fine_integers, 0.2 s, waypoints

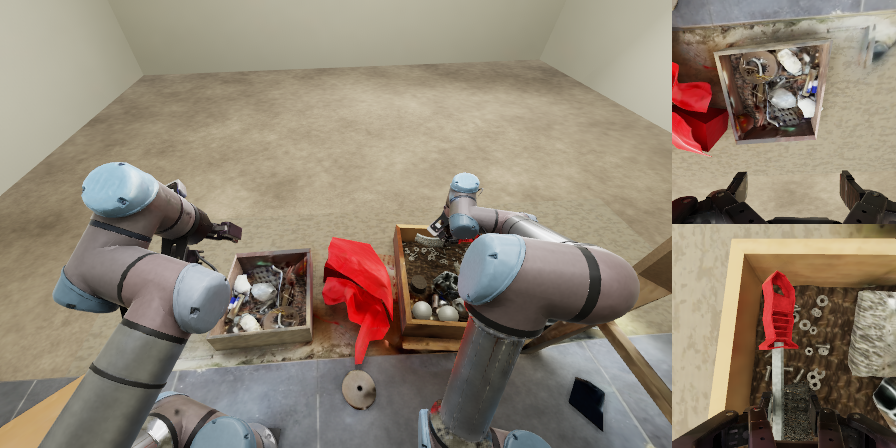R 667 -315 95, 12 -8 -99, -99 -4 -12, 39. L 375 370 423, 48 1 -88, -3 100 0, 87. Camera -47 60 922, 69 4 -72, 4 -100 -2
66705,-31462,9528,-22394,21559,-2267,3867,37532,37020,42254,-399,26405,68,8721

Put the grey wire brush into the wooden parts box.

67206,-31223,8896,-22413,21564,-2247,0,37532,37020,42257,-399,26405,68,8724
